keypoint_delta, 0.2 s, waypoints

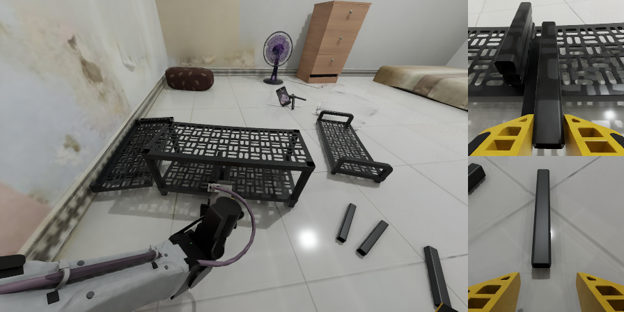R 539 496 16, 51 57 64, 80 -5 -60, 46. L -26 433 282, 7 42 90, 100 2 -8, 22. Camera 547, 2 65 76, 100 -3 0

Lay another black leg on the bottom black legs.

R501505504490500505498504500 L500498500478497504520498500
